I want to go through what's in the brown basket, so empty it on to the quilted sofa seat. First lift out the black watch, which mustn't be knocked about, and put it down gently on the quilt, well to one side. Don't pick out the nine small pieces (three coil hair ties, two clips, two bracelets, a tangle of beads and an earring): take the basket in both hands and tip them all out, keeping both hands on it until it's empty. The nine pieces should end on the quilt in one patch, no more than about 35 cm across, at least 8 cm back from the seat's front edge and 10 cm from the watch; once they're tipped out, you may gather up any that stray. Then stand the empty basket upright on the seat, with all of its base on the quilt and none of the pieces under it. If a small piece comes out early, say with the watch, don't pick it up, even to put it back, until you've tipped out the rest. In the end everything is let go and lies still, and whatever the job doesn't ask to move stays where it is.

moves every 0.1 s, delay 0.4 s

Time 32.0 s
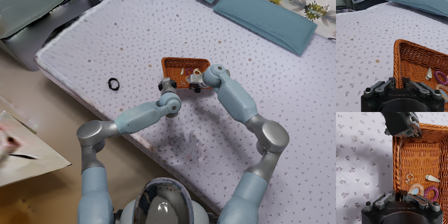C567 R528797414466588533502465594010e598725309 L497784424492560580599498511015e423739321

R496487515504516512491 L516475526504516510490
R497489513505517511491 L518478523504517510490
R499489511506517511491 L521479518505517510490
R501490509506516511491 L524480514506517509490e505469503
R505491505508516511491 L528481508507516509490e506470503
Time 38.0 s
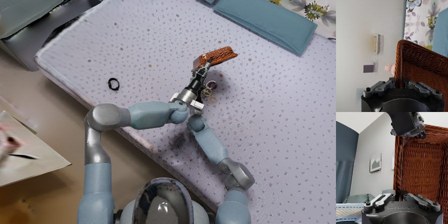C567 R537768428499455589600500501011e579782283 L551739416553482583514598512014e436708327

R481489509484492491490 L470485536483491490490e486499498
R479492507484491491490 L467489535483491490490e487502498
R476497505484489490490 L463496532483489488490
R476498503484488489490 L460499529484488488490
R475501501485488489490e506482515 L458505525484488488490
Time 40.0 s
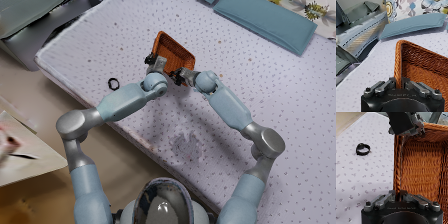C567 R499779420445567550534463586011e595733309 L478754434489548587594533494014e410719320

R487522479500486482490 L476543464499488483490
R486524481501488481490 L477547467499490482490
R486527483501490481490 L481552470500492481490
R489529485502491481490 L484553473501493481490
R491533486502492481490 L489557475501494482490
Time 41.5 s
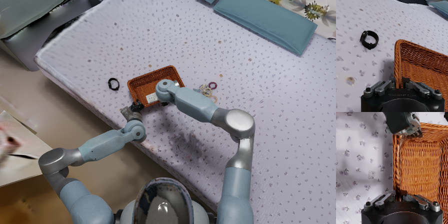C567 R490810399490594533464466587010e569718322 L454808400491558581585461537014e386751292

R498500499
R498500499
R498500499
R498500499
R498500499
hold
R498506499 L501506500
R498513499 L501512500
R498517498 L501516499
R499516498 L501515499
R499512498 L501511499
R498509498 L501508499
R498508499 L501507500
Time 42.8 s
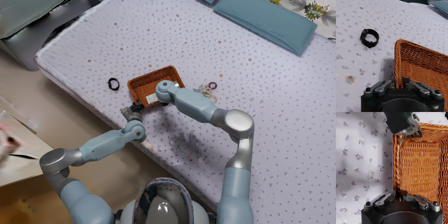C567 R490814400490594533464465586010e568719322 L455812400491558581584461537014e386752292

R499509499 L501507500
R499507498 L501506499
R499507498 L501506499
R498508499 L501507500
R498507499 L501505500
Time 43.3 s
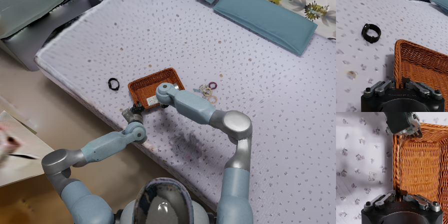C567 R490818400490594533464465586010e568722322 L455816400491558581584461537014e387754292

R499504498e500507499 L501503499
R499504497e501507499 L502503498
R499504496 L502503498
R499504496 L502503498
R499504497 L502503498
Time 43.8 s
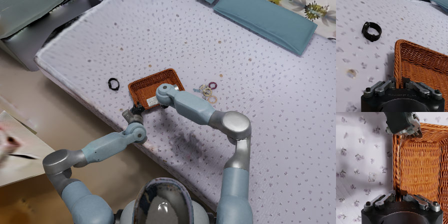C567 R490819400490594534463465586010e567723322 L454817400491557581584461537014e388755292

R499504497 L502503498
R499504496 L502503498
R499504496 L502503498
R499504497 L502503498
R499504497 L502503498
R499504496 L502503498
R499504496 L502503498
R499504496499501500540 L502503498500501501537
R499503496499501500540 L502503497500501501537
R502498495499501500533 L497501494499500501530
R508492496499501500514 L491496495500498501511
R507480494 L494491490
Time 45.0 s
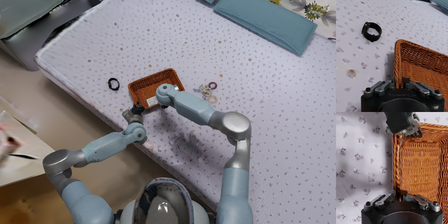C567 R489819400489593534464465586016e568724322 L456817401493557582585460535020e388755292

R506471492 L496488486
R510462488501501499500 L497484480
R516458484502501499500 L498482477
R530464481504501499500 L500475475
R542473478506501498500 L499470474
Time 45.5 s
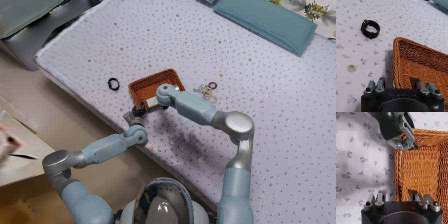C567 R490813396489594533464466587049e573720321 L457815395493558581585461536050e386754291

R549482477506501497500 L500465477e490494491
R549486477506500497500e549496473 L499463480e492495493
R552488478506501498500e550498468 L499466484
R551490476505502499500 L498470488
R552489478506502497500 L498475492
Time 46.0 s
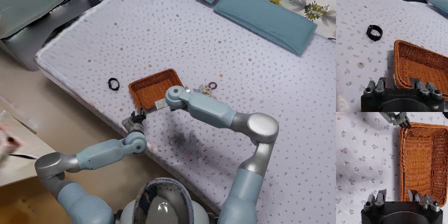C567 R507797387492591540465460585049e591711313 L458803382492558581585461536050e382750288

R551488478507502497500e543530457 L497479493
R545490479506503498500e537531458 L496488497
R537496477503502500500 L495495500
R532494485503501499500 L494499501
R527494488503501499500 L494499501
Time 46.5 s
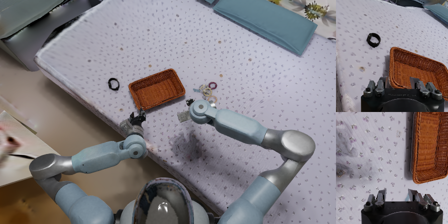C567 R532790379496587550464452580049e612710298 L459791376493558581585461536050e380748287

R515497494 L494499501
R505500498 L494499501e498493501
R502501500 L496499501e498493502
R502501500 L498500501
R502501500
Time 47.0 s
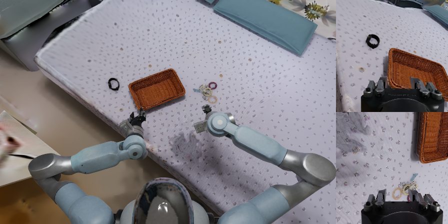C567 R548787371498583556465447577049e626717281 L459789375493558581585461536050e379747287

R502500500
hold
hold
hold
hold
hold
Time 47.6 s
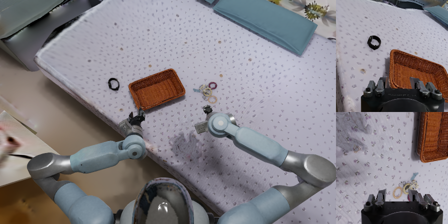C567 R549787370499583556465447577049e626717280 L458788375492557581585461536050e379746287

hold
hold
hold
hold
hold
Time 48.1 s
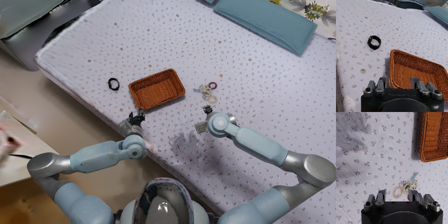C567 R549787370499583556465447577049e626717280 L458788375492557581585461536050e379746288

hold
hold
hold
hold
hold
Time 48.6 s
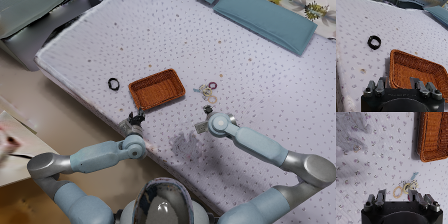C567 R549787370499583556465447577049e626717280 L458789375492557581585461536050e379746288

done
